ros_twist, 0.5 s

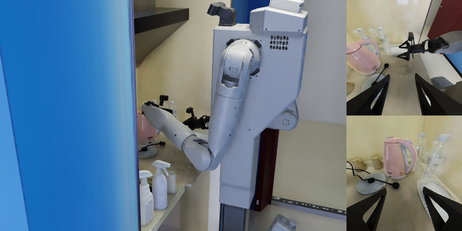R 432 -304 146, 94 -17 -29, -18 -98 1, 84. L 435 -91 275, -11 -87 -47, -99 12 2, 58. Camera -316 1677 984, 35 -87 -34, -93 -38 0

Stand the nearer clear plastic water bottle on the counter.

right_twist: {linear: {x: 0.026, y: -0.070, z: 0.006}, angular: {x: -0.01, y: -0.05, z: -0.31}}
right_gripper: {position: 0.084}
left_twist: {linear: {x: 0.036, y: -0.093, z: 0.015}, angular: {x: 0.06, y: 0.00, z: -0.25}}
left_gripper: {position: 0.058}
